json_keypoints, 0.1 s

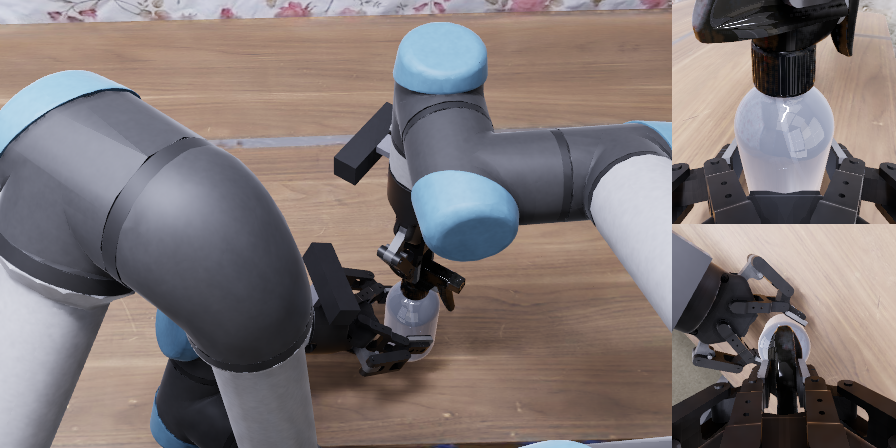R 425 -94 180, 0 0 -100, 79 -62 0, 19. L 424 -92 59, 26 -85 -47, -96 -29 0, 59. Camera -142 17 992, 61 -3 -80, -4 -100 0
{"right": {"points": [425.1, -94.1, 300.4, 409.4, -82.0, 180.5, 440.5, -106.3, 180.4]}, "left": {"points": [393.3, 9.5, 115.5, 386.6, -103.6, 59.5, 462.1, -80.4, 59.3]}}

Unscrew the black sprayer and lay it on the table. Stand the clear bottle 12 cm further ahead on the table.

{"right": {"points": [425.0, -94.1, 301.2, 415.0, -92.8, 181.2, 434.9, -95.5, 181.2]}, "left": {"points": [393.4, 9.5, 115.3, 405.9, -97.6, 59.4, 443.0, -86.3, 59.3]}}
